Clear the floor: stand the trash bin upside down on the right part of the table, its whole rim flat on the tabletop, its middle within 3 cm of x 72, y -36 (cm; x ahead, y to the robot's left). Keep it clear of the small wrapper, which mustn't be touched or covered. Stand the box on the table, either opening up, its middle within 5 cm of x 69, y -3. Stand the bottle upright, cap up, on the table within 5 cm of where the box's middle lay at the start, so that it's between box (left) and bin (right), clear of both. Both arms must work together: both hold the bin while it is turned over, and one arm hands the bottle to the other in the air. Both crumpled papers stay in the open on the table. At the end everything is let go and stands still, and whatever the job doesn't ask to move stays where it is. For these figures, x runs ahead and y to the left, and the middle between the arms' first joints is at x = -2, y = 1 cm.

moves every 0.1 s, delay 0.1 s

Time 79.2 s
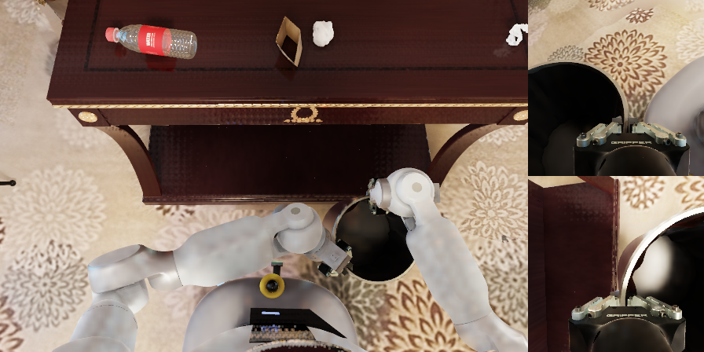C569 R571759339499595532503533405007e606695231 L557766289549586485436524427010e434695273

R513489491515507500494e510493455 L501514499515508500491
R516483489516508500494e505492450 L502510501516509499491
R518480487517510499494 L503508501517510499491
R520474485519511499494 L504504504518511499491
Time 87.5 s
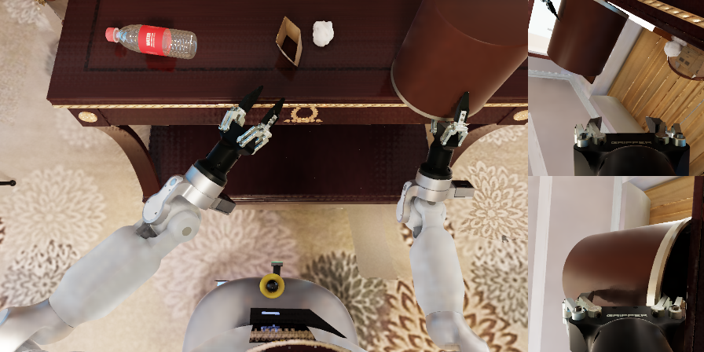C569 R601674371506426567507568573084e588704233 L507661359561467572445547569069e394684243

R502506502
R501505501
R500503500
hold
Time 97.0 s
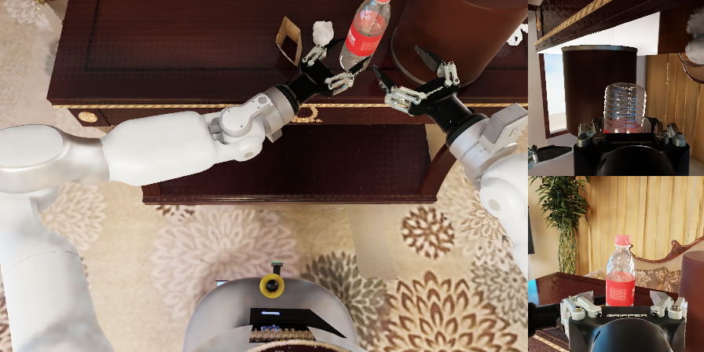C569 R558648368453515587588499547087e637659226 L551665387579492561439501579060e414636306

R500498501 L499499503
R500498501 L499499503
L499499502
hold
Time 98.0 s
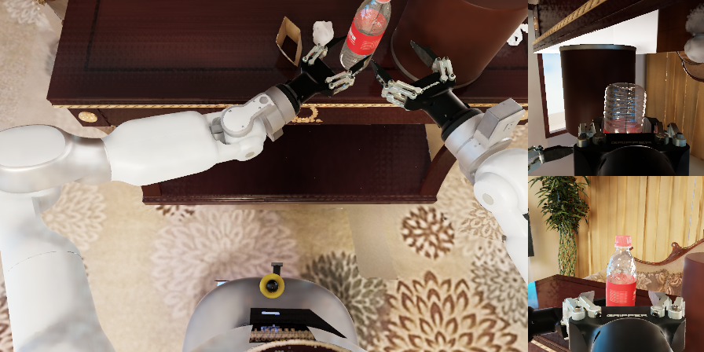C569 R556648372453513587588499547083e635662231 L551665388579491561439500579060e415637307

R480507535
R482505531501499501500
R487502524e490505525
R490503517e494500519
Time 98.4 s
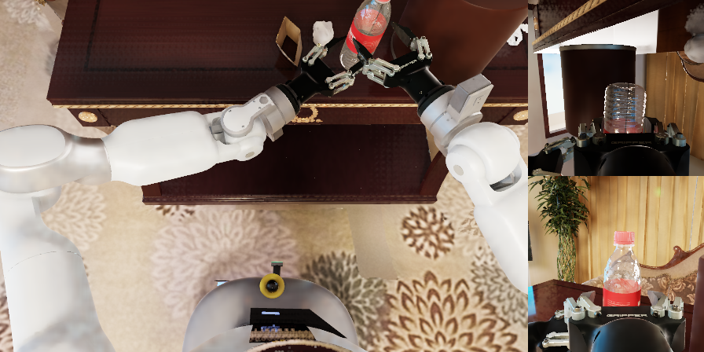C569 R549650385453510587588499548081e629670244 L551665388579491561439500579060e415637307

R495500509500500500460
R498501503500500500460
R500500500500500500460
R499501499500500500460
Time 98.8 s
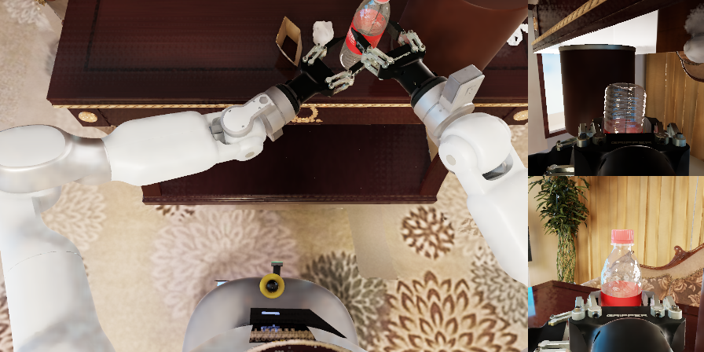C569 R548650388453510588588500547059e628670248 L551665388579491561439500579060e415637307

R499501499500500500460
R499500500500500500460
hold
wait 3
L500500500500500500514
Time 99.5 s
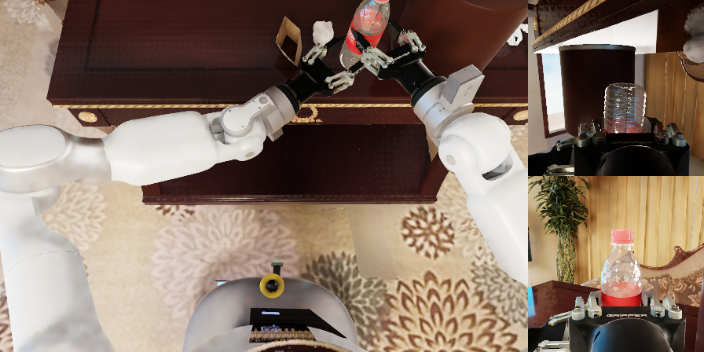C569 R548650388453510588588500547059e628670248 L551665388579491561439500579060e415637307

L500500500500500500506
L500500500500500500523
L500500500500500500518e497511496
Re505493500 L493501494500500500513e490513491
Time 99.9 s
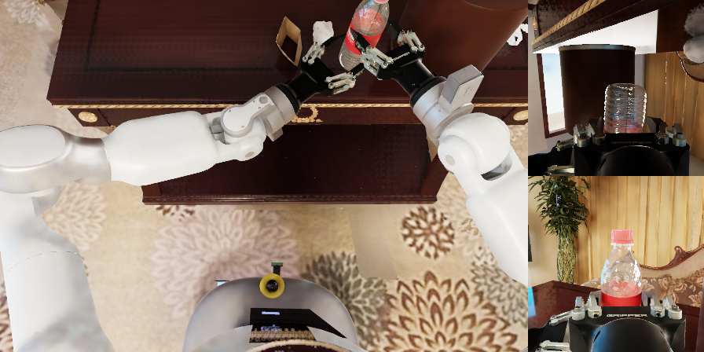C569 R548650388453510588588500548059e628670248 L551664388579491561439499579075e414637306

Re506492500 L485502491
R503499501 L475503480
R504499502500501500490 L468503470
R514504508499504500490 L459503462e456507463
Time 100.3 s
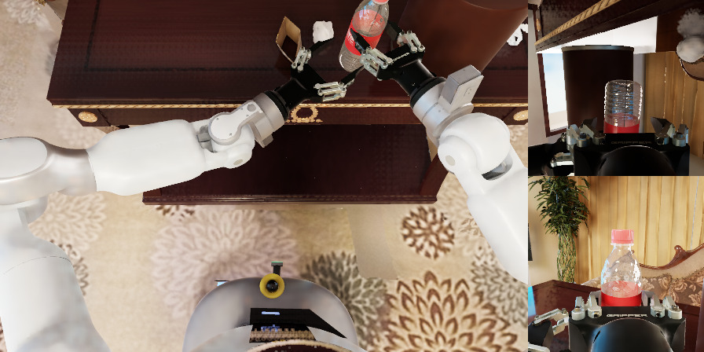C569 R548651388453510588588499547059e629669248 L543665383579491561438499579084e406639301

R524508514498507499490 L457498458e454508455
R528520516498509499490 L463494464
R527529516498510499490 L471492470
R517537510497508499490 L486495481
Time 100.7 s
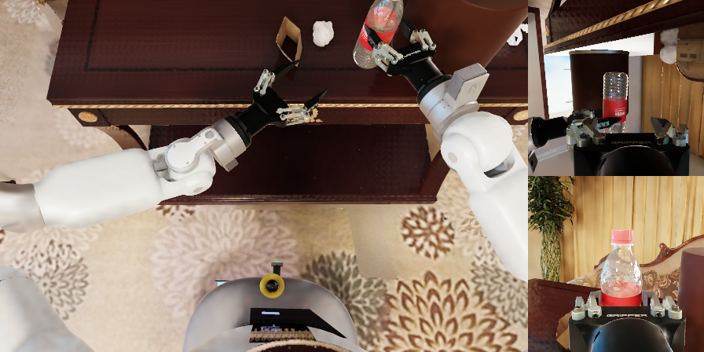C569 R557655393462512592592499538059e628669248 L526664370578491562438500579084e390640287

R508537505498506499490 L495499492
R502528501499503500490 L501499497e498509494
R500521500 Le498510494
R501512500
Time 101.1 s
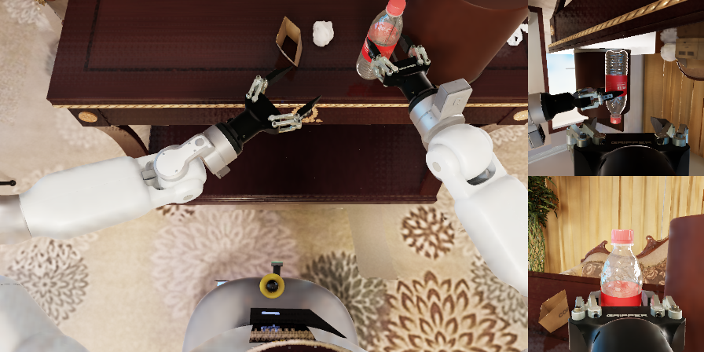C569 R560666395469514594595499532059e627673246 L524664367579491561439500579084e387640283

R500509500
R500505499
R500503499
hold
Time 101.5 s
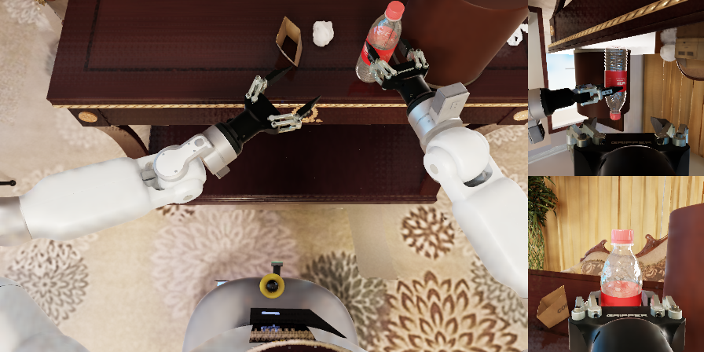C569 R560669395469514594595499531059e626673246 L524664367579491561439500579084e387641283

hold
hold
hold
hold
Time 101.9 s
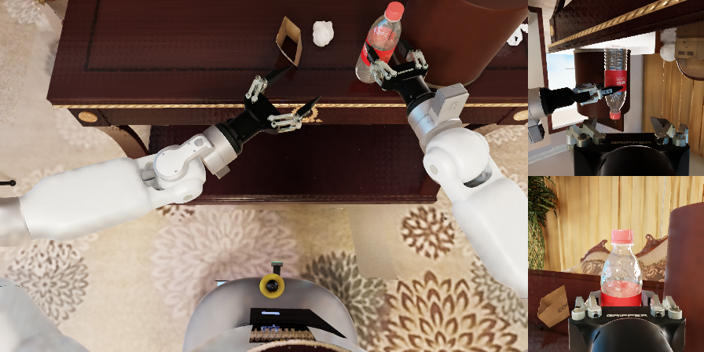C569 R560669395469514594595499532059e626673245 L524664367579491561439500579084e386641282

hold
R500500500500500500514
R500500500500500500506
R500500500500500500522
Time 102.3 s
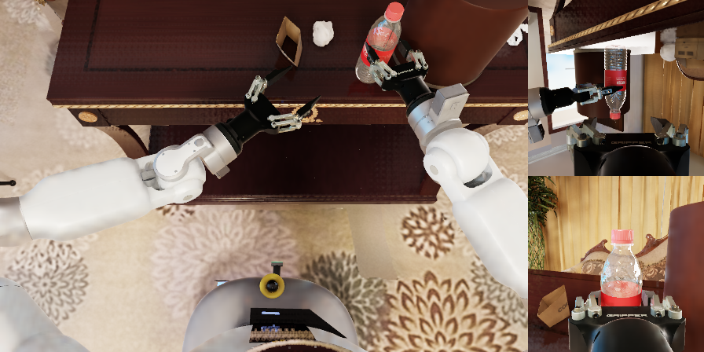C569 R560669395469514594595499532063e627673245 L524664367579491561439500579084e386641282

R501500500500500500516
R504497490500500500512
R507494480
R512490466
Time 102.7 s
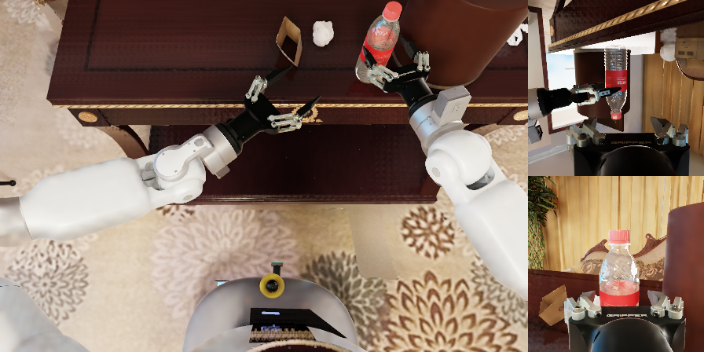C569 R561669393469515594595499531081e628671243 L524664367579491561439500579084e386641282

R514489458
R513490459
R510491463
R505495479e509484480
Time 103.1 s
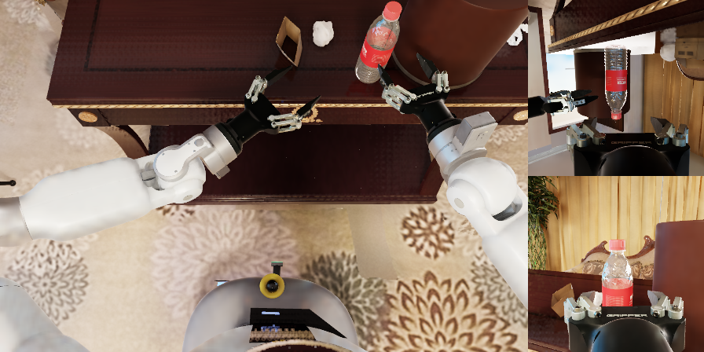C569 R566664378469514594595499531081e636661230 L524664367579491561439500579084e386641282

R501499492e501498492
R499502498
hold
hold
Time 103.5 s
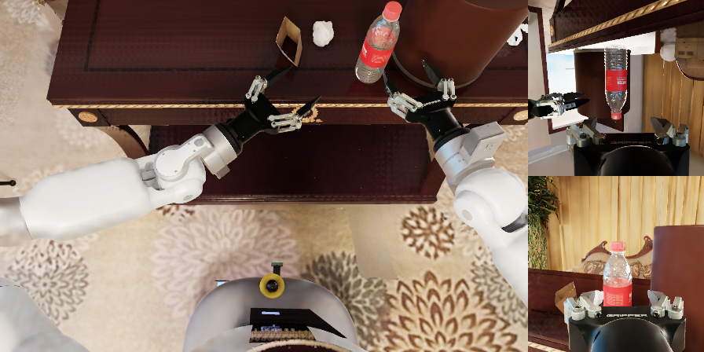C569 R567663374469514594595499531081e638658226 L524664367579491561439500579084e386641282

hold
hold
hold
hold
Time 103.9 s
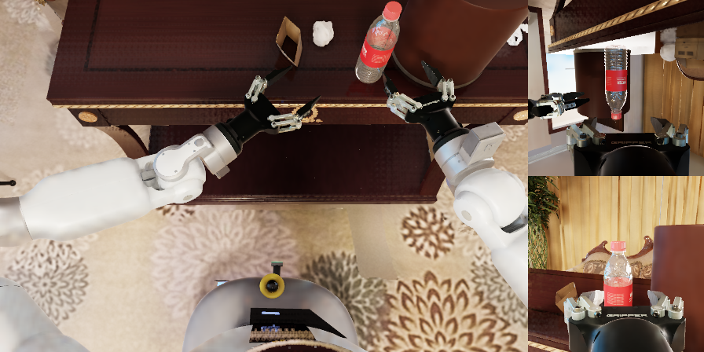C569 R567664374469514594595499531081e638658226 L524664367579491561439500579084e386641282

hold
hold
hold
hold
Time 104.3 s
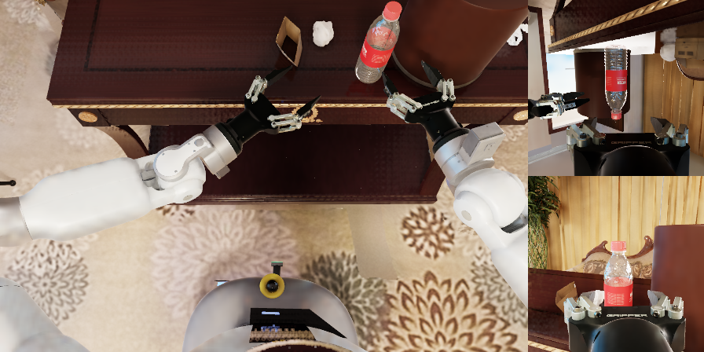C569 R567664374469514594595499532081e638658226 L524664367579491561439500579084e386641282

hold
hold
hold
hold
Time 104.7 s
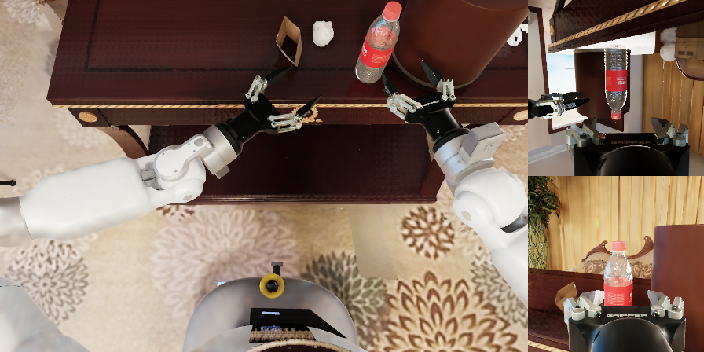C569 R567664374469514594595499532081e638658226 L524664367579491561439500579084e386641282

done
